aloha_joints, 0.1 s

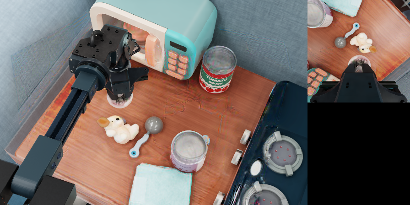R joints 13 12 1 1 76 149, 339 84 122, -2 0 -100, -70 72 1, 12. Camera 65 -156 826, 37 23 -90, 53 -85 0
[0.233, 0.205, 0.016, 0.014, 1.335, 2.602, 0.23]

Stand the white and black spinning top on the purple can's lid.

[0.115, 0.166, 0.018, 0.015, 1.377, 2.505, 0.00]
